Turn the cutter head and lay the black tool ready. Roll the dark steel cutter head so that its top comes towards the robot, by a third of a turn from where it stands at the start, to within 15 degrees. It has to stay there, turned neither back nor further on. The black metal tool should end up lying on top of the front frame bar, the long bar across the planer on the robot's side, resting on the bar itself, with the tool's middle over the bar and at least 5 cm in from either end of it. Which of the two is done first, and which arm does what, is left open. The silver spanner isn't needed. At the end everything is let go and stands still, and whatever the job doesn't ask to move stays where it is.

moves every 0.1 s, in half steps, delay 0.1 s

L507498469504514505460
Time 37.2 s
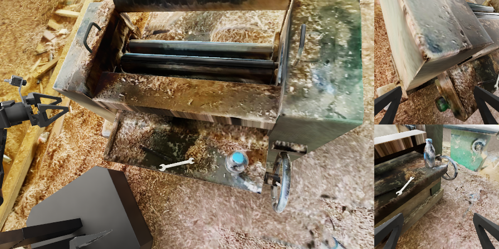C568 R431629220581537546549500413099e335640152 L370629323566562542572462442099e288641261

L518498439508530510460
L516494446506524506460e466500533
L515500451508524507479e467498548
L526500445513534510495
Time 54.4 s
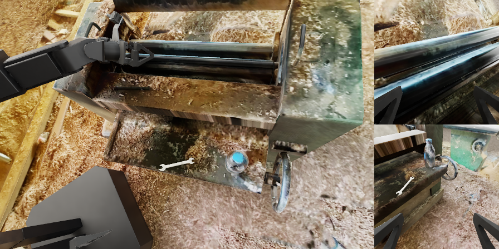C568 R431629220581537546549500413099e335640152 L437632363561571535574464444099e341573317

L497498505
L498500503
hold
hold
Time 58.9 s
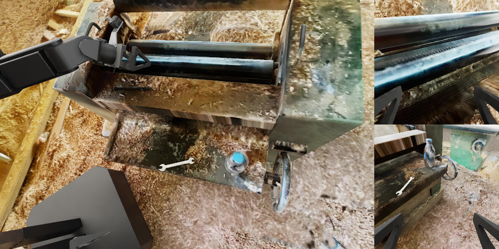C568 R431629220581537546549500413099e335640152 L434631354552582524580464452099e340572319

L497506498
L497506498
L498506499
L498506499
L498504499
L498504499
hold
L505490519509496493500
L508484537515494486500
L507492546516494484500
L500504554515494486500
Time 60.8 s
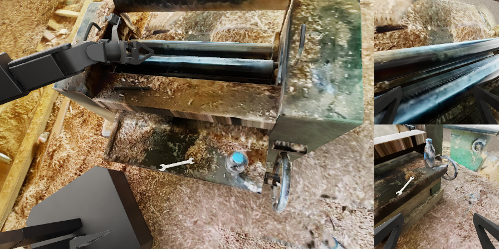C568 R431629220581537546549500413099e335640152 L436635367562567541577460450099e341574317

L504572419485510510500
L498574417484510511500
L495578415480512514500
L491582418480512514500
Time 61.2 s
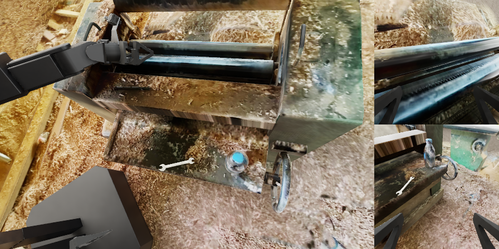C568 R431629220581537546549500413099e335640152 L436634366561568540577460450099e341575317

L488588418479508515500
L483592420478508517500
L480596420478508517500
L476598423477506519500
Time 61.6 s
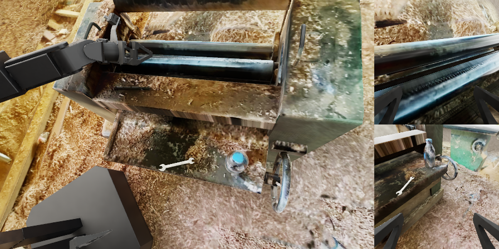C568 R431629220581537546549500413099e335640152 L435633364560571537578460451099e339575319

L475598425479506520500
L473600428478506522500
L471600431478506522500
L470600438479504523500
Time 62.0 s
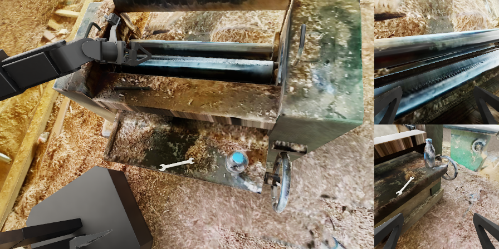C568 R431629220581537546549500413099e335640152 L434633362558575533578461452099e339574319

L466604440479502523500
L465606442481502524500
L461606444481502524500
L460606446483500525500
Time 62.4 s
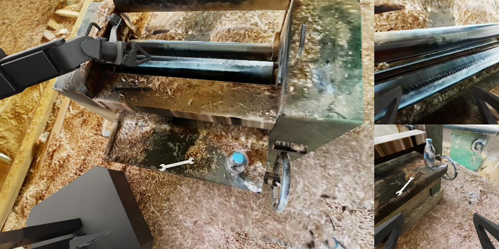C568 R431629220581537546549500413099e335640152 L434633360555578529579462453099e340573319

L457610447483500525500
L454610449483500525500
L472582458487500518500
L489552463491502511500
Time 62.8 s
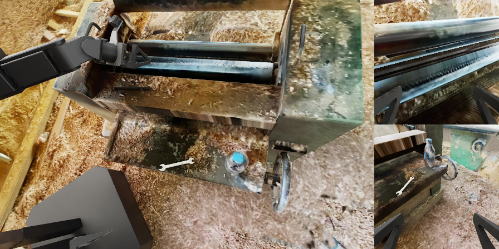C568 R431629220581537546549500413099e335640152 L433634358552581526581464453098e341572318

L504504474498502503500
L517462480502504497500
L519464483503506495500
L514478492503504495500
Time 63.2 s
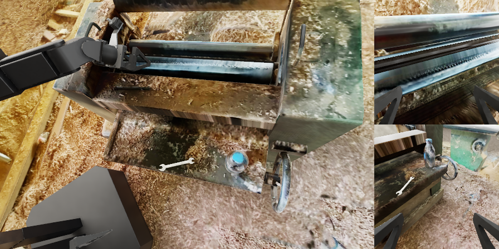C568 R431629220581537546549500413099e335640152 L434633355551583525581464454099e341572318

L501496498
L499500497
L500500500500500500500
L500500500
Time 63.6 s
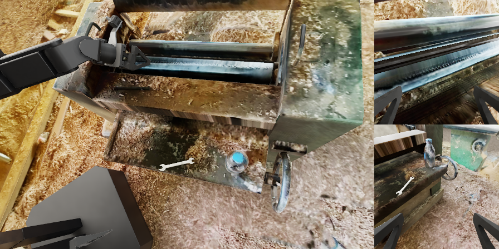C568 R431629220581537546549500413099e335640152 L434631355552582526581464453099e340572319

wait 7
L506492517507500492500
L511484532512500484500
L508492542514498485500
L499502553513494487500
